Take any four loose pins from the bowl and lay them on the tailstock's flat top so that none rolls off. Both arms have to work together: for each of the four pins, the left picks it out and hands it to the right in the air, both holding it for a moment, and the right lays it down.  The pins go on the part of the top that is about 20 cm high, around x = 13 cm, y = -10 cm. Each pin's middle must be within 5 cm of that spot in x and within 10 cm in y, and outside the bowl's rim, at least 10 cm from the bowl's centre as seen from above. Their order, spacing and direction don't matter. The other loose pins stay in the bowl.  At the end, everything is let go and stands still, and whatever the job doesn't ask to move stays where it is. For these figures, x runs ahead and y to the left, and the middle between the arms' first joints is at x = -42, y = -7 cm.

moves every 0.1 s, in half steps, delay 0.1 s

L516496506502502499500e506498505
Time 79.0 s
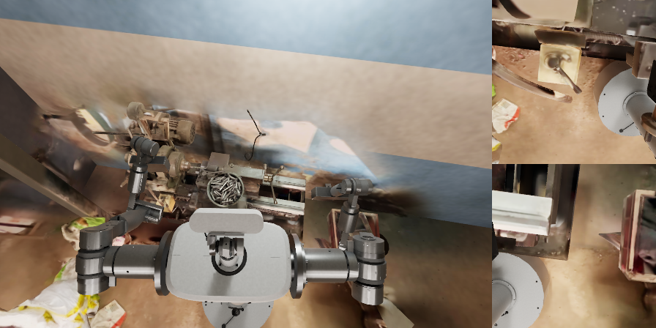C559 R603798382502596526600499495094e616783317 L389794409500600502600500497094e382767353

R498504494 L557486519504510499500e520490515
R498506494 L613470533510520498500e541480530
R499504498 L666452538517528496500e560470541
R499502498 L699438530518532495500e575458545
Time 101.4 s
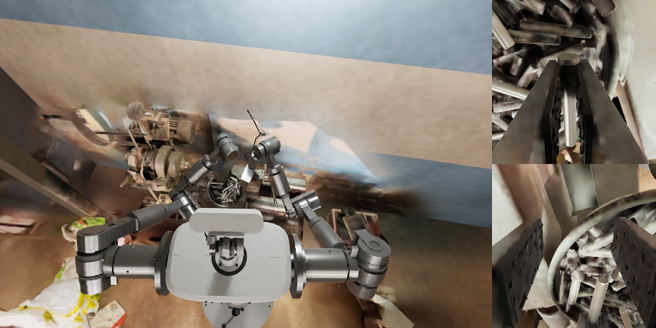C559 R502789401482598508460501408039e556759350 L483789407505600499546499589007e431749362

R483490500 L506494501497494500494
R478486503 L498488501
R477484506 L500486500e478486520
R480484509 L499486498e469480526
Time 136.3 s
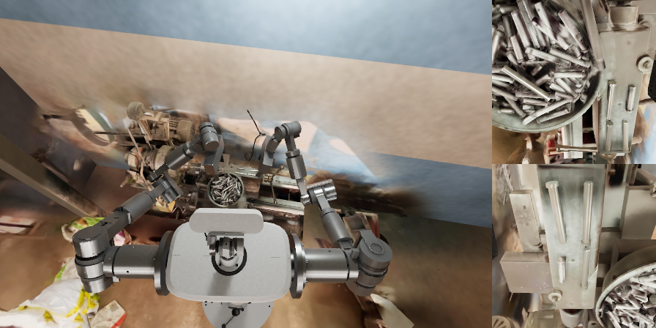C559 R521784418478598504484501401095e572751362 L471773408508600499519500598094e410737377

hold
hold
hold
hold
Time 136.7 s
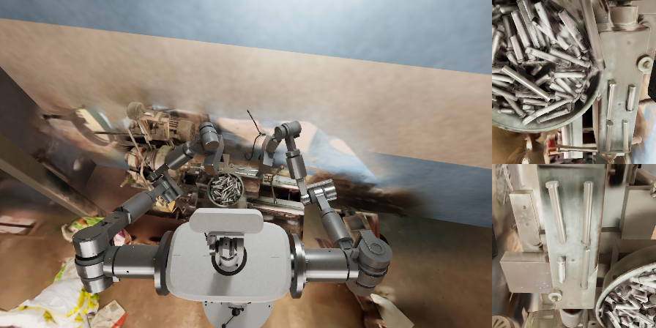C559 R521784418478598504484501401095e572751362 L471773408508600499519500598094e410737377

done
